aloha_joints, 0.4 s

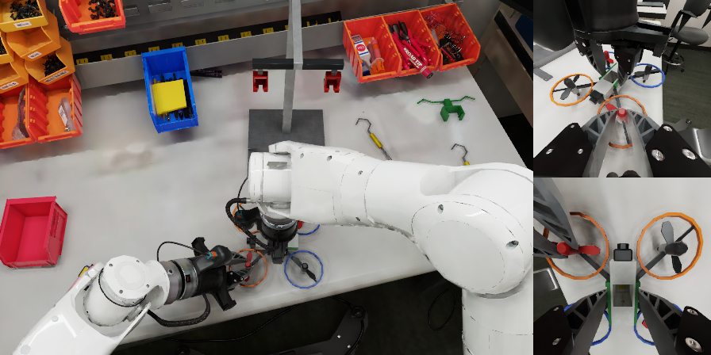R joints 51 -95 -59 -94 111 39 36, 388 -9 40, 0 1 -100, 97 -24 0, 39. L joints -10 -8 21 -126 -62 26 -34, 346 74 53, 18 -72 -67, -97 -26 1, 14. Camera 85 87 916, 46 -10 -88, -22 -98 0
[-0.178, -0.138, 0.365, -2.202, -1.074, 0.449, -0.586, 0.17, 0.898, -1.661, -1.036, -1.636, 1.934, 0.679, 0.621, 0.49]

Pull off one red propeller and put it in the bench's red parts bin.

[-0.280, -0.125, 0.290, -2.176, -1.104, 0.586, -0.712, 0.00, 0.898, -1.661, -1.036, -1.637, 1.934, 0.680, 0.617, 0.00]
